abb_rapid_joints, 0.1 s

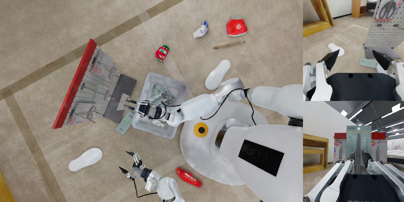R joints -45 81 -20 80 -5 26 48, 584 9 464, 90 7 44, 6 -100 3, 19. L joints 57 -20 15 -112 -65 -10 -37, 505 324 309, 90 0 -43, 0 -100 0, 95. Camera 465 -18 1184, 1 -4 -100, -93 -37 0
T_ROB_R: MoveAbsJ [-45.1,80.5,-20.0,79.6,-5.0,26.3,48.2], vmax, fine, tool0;
T_ROB_R: g_MoveTo 18.6;
T_ROB_L: MoveAbsJ [56.9,-20.0,15.2,-112.4,-65.5,-9.6,-37.2], vmax, fine, tool0;
T_ROB_L: g_MoveTo 94.8;

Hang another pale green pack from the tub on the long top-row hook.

T_ROB_R: MoveAbsJ [-42.4,80.5,-21.4,77.2,-3.0,27.1,49.0], vmax, fine, tool0;
T_ROB_R: g_MoveTo 5.3;
T_ROB_L: g_MoveTo 95.1;
